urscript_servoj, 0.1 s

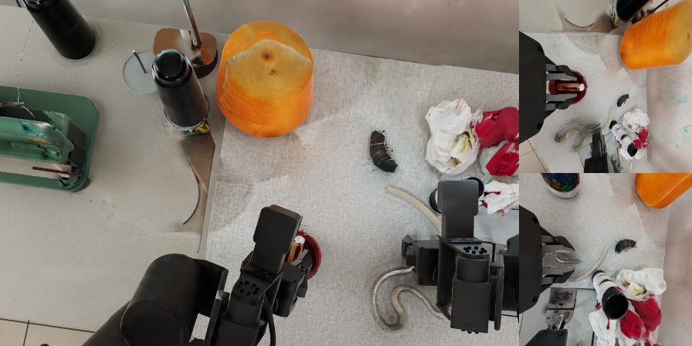R joints 0 -47 21 -123 -102 58 -67, 313 -208 58, 32 5 -95, 14 -99 -1, 32. L joints 6 20 -33 -134 81 60 74, 264 -1 105, 46 -28 -84, -25 -95 18, 29. Camera 211 39 970, 20 3 -98, 13 -99 0
servoj([0.0014, -0.8149, 0.3668, -2.1484, -1.7828, 1.0109, -1.1764]) # right
rq_move(179) # right
servoj([0.1062, 0.3557, -0.5803, -2.3435, 1.4172, 1.0478, 1.2891]) # left
rq_move(186) # left

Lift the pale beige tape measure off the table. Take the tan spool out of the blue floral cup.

servoj([0.0034, -0.8192, 0.3634, -2.1425, -1.7939, 1.0107, -1.1841]) # right
rq_move(181) # right
servoj([0.1060, 0.3568, -0.5807, -2.3433, 1.4093, 1.0475, 1.2785]) # left
rq_move(187) # left
